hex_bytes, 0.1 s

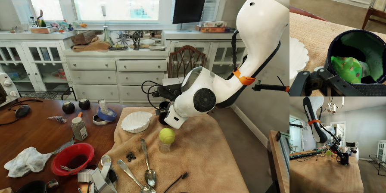R 110 442 594, -18 66 73, 96 -2 26, 83. Camera 511, -1 51 86, 100 1 0

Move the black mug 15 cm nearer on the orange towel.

8A87A574C7D576B86E83C
